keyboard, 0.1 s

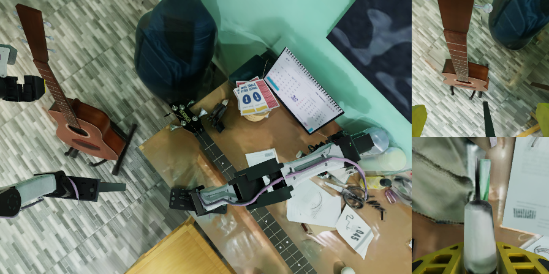R 355 962 76, 6 100 -8, -53 -3 -85, 24. L -493 747 274, 7 89 44, 99 -3 -11, 94. Camera 1044, 0 99 17, 100 0 0

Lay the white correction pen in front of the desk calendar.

R> a10 f1 w9 e1 x7
